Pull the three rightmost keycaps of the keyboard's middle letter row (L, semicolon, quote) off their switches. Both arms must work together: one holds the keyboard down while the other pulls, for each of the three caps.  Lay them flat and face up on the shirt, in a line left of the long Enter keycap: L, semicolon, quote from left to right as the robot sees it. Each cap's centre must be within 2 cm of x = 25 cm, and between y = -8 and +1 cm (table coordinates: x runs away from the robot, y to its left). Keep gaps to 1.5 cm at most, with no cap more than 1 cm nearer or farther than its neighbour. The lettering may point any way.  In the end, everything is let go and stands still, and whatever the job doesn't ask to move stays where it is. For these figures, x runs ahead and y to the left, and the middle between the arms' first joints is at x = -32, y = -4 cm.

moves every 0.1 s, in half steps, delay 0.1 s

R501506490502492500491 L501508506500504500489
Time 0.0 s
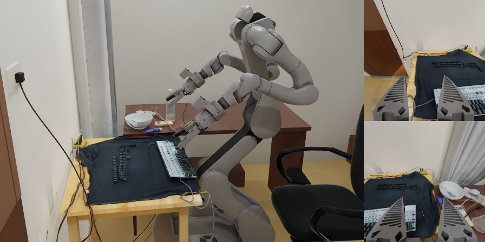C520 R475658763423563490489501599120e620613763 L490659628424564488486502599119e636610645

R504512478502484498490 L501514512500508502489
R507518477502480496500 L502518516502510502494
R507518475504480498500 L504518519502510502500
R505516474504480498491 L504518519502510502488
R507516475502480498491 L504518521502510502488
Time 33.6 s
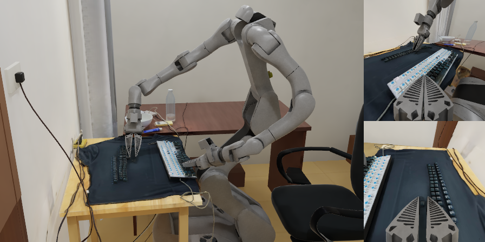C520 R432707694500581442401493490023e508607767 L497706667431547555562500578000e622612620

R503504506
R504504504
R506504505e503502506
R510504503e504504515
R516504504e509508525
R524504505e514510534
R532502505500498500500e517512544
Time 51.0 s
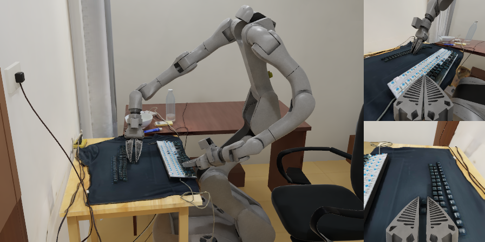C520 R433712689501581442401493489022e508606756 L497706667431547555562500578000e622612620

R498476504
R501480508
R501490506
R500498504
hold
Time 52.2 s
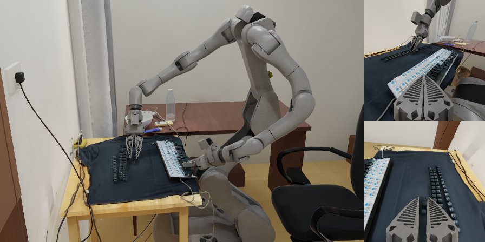C520 R435707688501581442401493489022e509607770 L497706667431547555562500578000e622612620

R540498502498498498500e517510552
R550496501e520508558
R562494507500498498500e525508565
R578492508502496496500e527506567
R584490509500496496500e529502566
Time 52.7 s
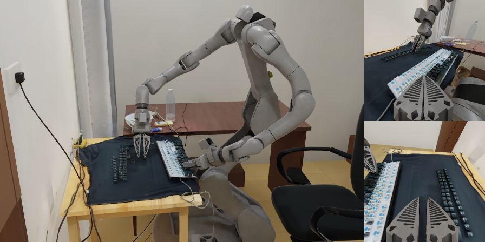C520 R448704688503581441401494487022e514608783 L497706667431547555562500578000e622612620

R589488510500494496500e531498566
R601490517503494494500e533496564
R603486517503494494500e534494562
R603486517502494496500e534492558
R597486516504494496500e531490550
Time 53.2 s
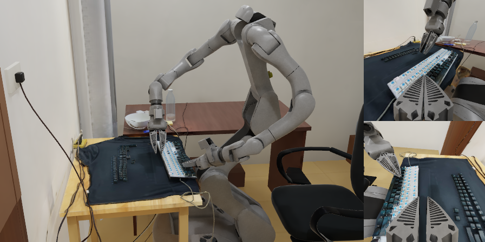C520 R471699690508581442402497482022e521608797 L497706667431547555562500578000e622612620

R591488518505496494500e528490541
R575488516503496494500e522490535
R559492514e517492526
R537496508e512496515
R521502506e505498507
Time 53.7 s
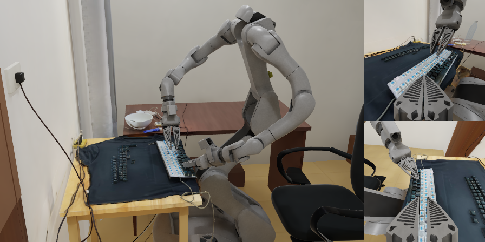C520 R487696692512582444402499479022e526606805 L497706667431547555562500578000e622612620

R510504503
R506504501
R504502500
R506502501
R506502501
R506502501
R504502500
R504502500
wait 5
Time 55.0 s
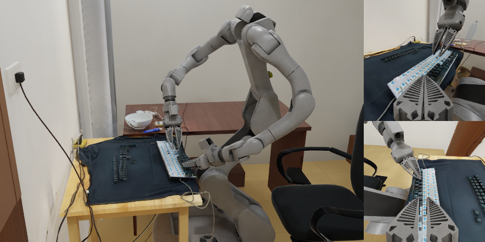C520 R488696693512582444402500479022e527606806 L497706667431547555562500578000e622612620

hold
R506518499e502506496
R520552500e513516491
R526562501500498500500e517520490
R520536500e511514493
R506510499
hold
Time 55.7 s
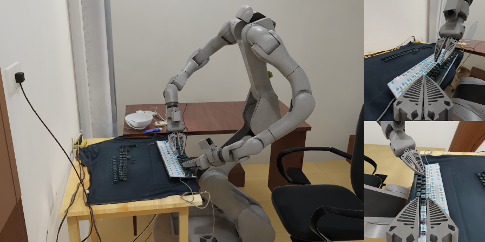C520 R491705693513582444402501478022e529608805 L497706667431547555562500578000e622612620

hold
hold
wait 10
R498504500 L500500498
R498506500 L500502498
R500504500
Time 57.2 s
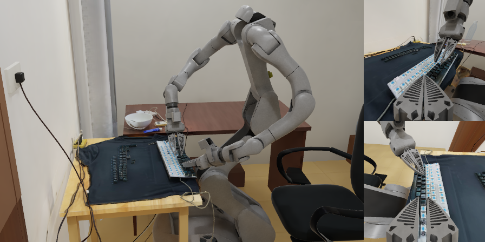C520 R491706693513582444402500478022e529608805 L497706667431547555562500578000e622612620

R502506500 L502504498
R502508500 L502506498
R502508500 L504506498
R504506500 L504508498
R506506501 L504508498
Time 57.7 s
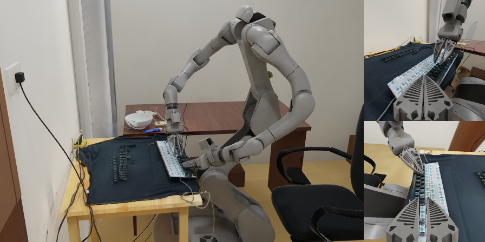C520 R490707693513582444402500478022e529609804 L498706667430546555562501578000e622612620

R506506501 L504506498
R506504501500498500492 L504506498
R506504501500498500492 L504508498
R504504502500500500488 L504508498
R500502502502500500490 L504506498
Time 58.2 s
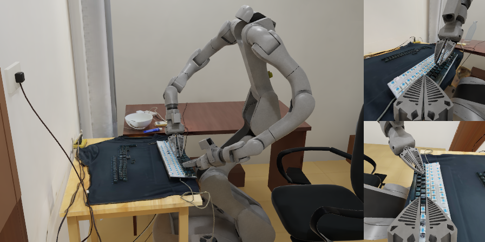C520 R491707693513582444403500478013e529609804 L498706667430546555562501578000e622612620

R500502502502500500491 L504506498
R500502502500500500495 L504508498
R500502502500500500495 L504508498
R500502502500500500495 L504506498
L504506498
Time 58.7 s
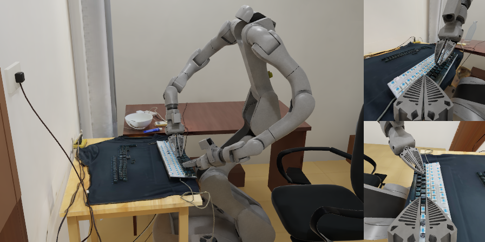C520 R491707693513582444403500478013e529609804 L498706667430546555562501578000e622612620

L504508498
L504508498
L504506498
L504506498
L504508498
L504508498
L504506498
L504506498
L504508498
L504508498
L504506498
R500500502 L504506498
R500496500 L504508498
R500494500 L504508498
R500492500 L504506498
R500490500 L504506498
R500488500 L504508498
R500482500 L504506498
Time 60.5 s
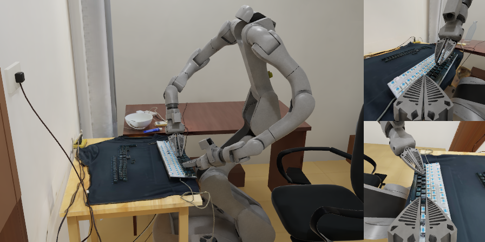C520 R492706693513582444403500477013e529609805 L498706667430546555562501578000e622612620

R500476500 L504506498
R500482500 L504508498
R496482502 L504496496500500498520
R492476501 L505482494500500498520
R488470501 L503474492500500500516
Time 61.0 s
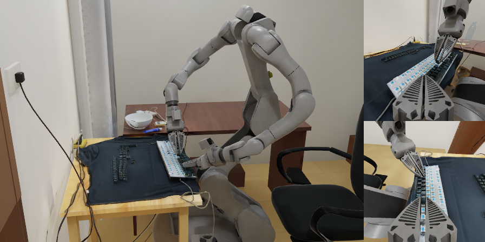C520 R491701692513582444403500478013e528607805 L499706667431547555562500578015e623611620

R488470503 L499468492
R490472503 L500464498
R490472501 L500464500
R494482501 L500476504
R498492502 L500488504
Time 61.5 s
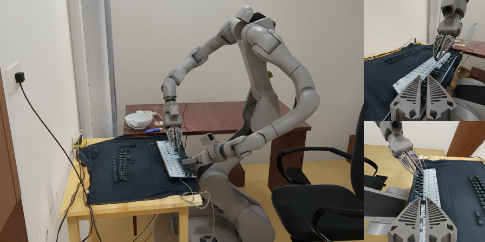C520 R488696692513582444403499478013e526605806 L499700665431547554562501578018e626608619

L498492502
L498492504
L498492504
L496492502
L496492502
L496490504
L496490504
L496492504
L498492502
L498492502
L496490504
R494502499e496502496 L496490504
R476506495500502500490e491504487 L496492502
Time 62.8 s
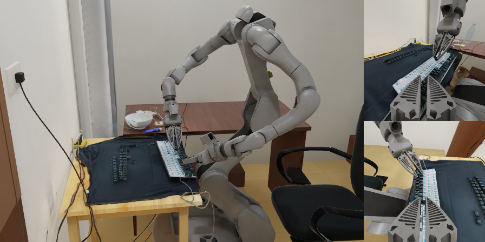C520 R488695693513582444403500478013e525605805 L499700665431547554562501578018e626608619

R451512487500504502490e482508476 L496492502
R428516480498504504490e476510463 L496492504
R412518476497504506490e471512455 L496492504
R402522477497506506490e468512446 L496492502
R398522475497506506490e464510438 L496492502
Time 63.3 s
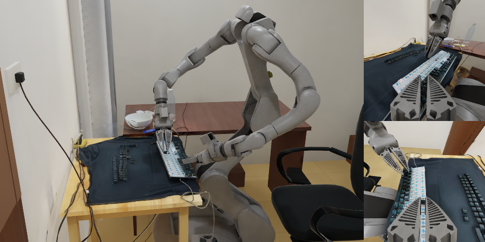C520 R470700689508581442401498483013e520607796 L499700665431547554562500578018e626608619

R398520475499506506490e463506432 L498492504
R404518476499504506490e466504428 L496490504
R410514478499502506490e468500428 L496490504
R420512481499502506490e471496431 L496492504
R431508483500502504490e475494435 L496492502
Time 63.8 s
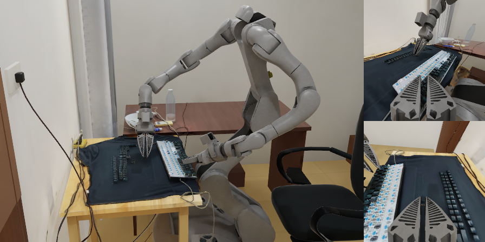C520 R445704685502581441401494488013e512608780 L499700665431547554562500578018e626608619

R445508486502502504490e480492442 L496492502
R457504489e485492452 L496490504
R473504493e490494463 L496490504
R484504496e494496477 L496492504
R496504498e499500492 L496492502
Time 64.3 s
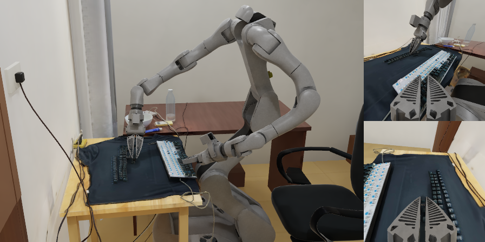C520 R435705684500581442401492490013e508606769 L499700665431547554562500578018e626608619

L496492502
L496490504
L496490504
L496492502
L496492502
L496492504
L496492504
L496492504
L496492502
L496492502
L498492502
L498492502
L496492502
R496508500 L496492502
R494516497 L496492502
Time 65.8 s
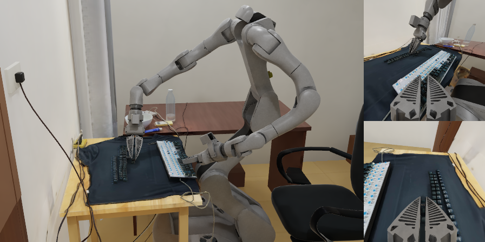C520 R435706683500581442401492489013e508606767 L499700665431547555562500578018e626608619

R492518495 L496492502
R494510495 L496492502
R494506495e502500486 L498494502
R494508497 L498494502
R490506495 L498496502
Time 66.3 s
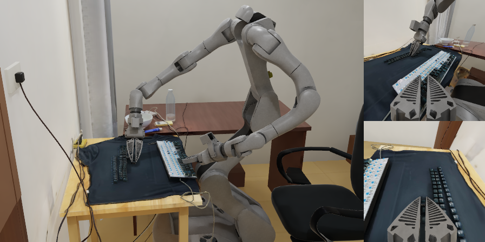C520 R434710684500582443401492488013e508606760 L499699665431547555562500578018e626608619

R493502493
R496502496e503502490
R496504496e503502490
R490502499e503502488
R492502499e505504490
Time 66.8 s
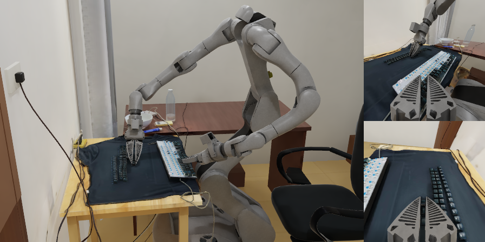C520 R434712683501581442401492488013e508605755 L499699665431547555562500578018e626608619

R492502501502502502514e504506498
R494504501502502502510e506508505
R494502503500504500508e506508505
R496498500
R502504502
